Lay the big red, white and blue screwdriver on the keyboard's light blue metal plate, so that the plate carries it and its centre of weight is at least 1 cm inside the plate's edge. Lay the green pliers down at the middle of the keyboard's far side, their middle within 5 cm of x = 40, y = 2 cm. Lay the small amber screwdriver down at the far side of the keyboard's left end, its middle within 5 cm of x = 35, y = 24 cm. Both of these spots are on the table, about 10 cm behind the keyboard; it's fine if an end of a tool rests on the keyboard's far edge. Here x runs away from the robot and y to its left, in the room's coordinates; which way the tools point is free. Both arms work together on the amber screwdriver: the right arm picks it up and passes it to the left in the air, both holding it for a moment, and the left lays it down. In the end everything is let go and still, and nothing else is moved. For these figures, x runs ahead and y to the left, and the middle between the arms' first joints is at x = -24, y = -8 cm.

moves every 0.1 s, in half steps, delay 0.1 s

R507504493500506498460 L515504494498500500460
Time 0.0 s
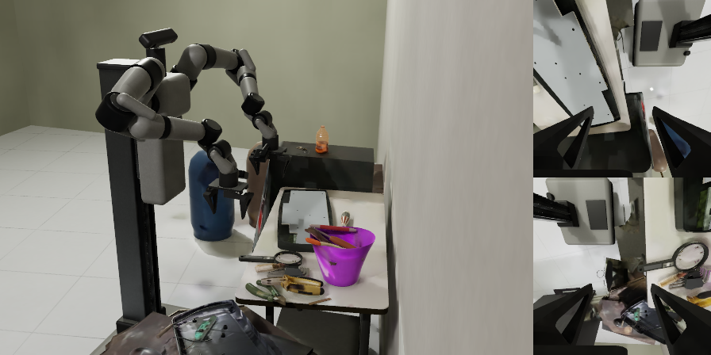C519 R469669654498600502594503466089e403582619 L501668737500600499406500535089e470581807

R514506486502510498460 L535506491498498500460
R522512473501520496462 L560512481494498501471
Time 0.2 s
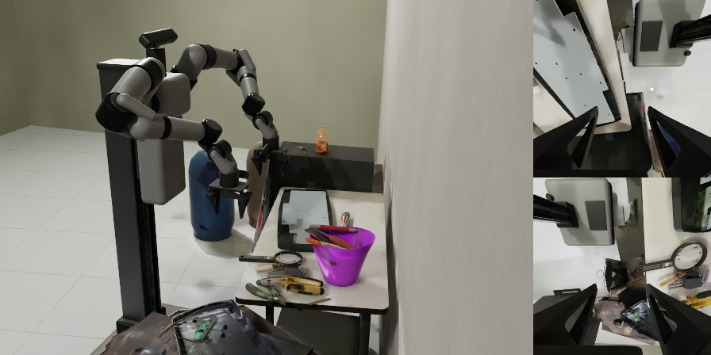C519 R471670653499600502593502463055e403582618 L504669736500600499406501535055e471582806

R527518464501526496482 L573518471492498503492
R534524457503532493500e516516498 L592524463490498503500e539532464
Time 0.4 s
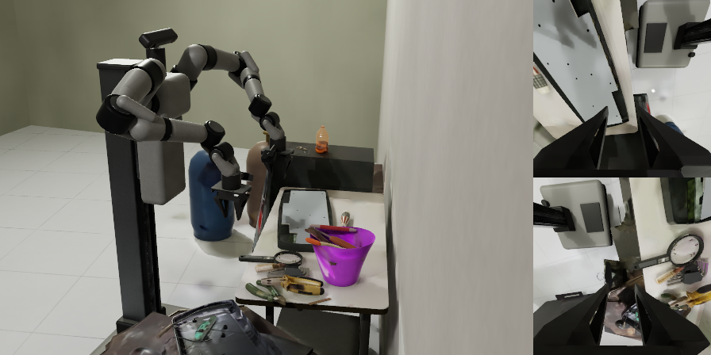C519 R474671649501600502589500455036e403584618 L512670733500600496406502535045e474584804

R540526452503538492500e518520497 L601528455489498506500e542540456
R548526443503542490500 L610524450486498504500
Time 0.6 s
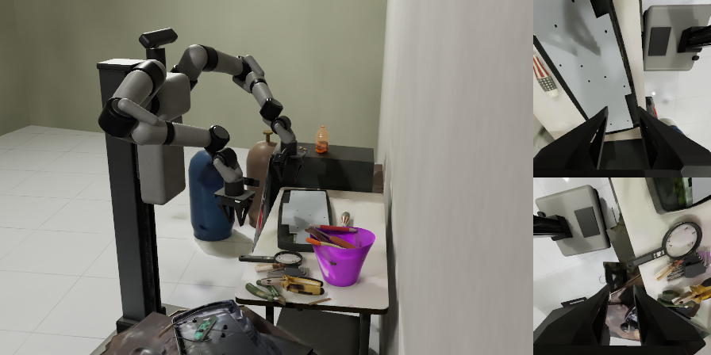C519 R477674643504600503582498443036e405586618 L522673729497600492406500534045e478588799

R552530442505544489500 L613522445486500502500
R539548448505546493500 L606532449486500504500
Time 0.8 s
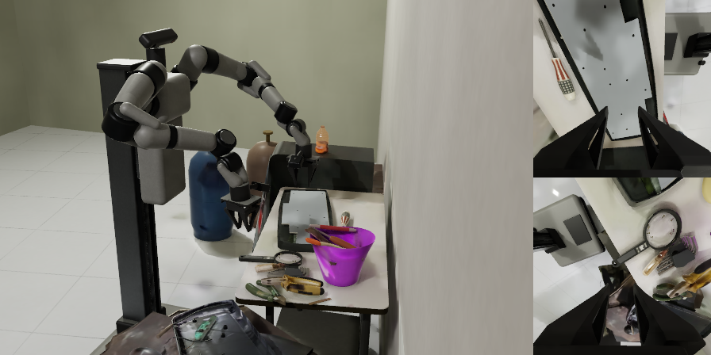C519 R484675636511599503572494431036e406590617 L535674723498599486406503534045e482593794

R536552452505544493500 L604536449487498506500
R533548465505538493500 L598544452489498506500
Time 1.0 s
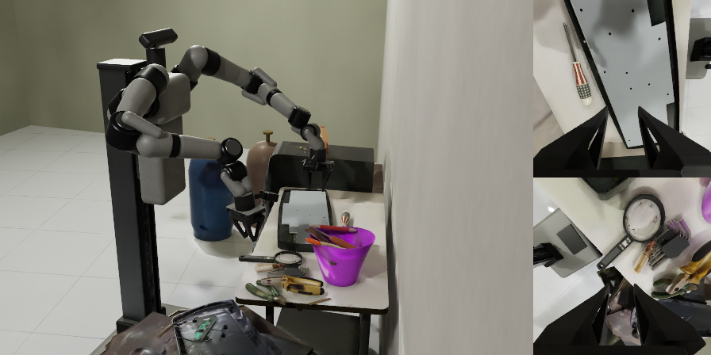C519 R488680630514599502559493420036e408596617 L546677718496598481406503533045e486599787

R528548468505536493500 L590550453488500504500
R522542481505528495500 L563556461489500506500
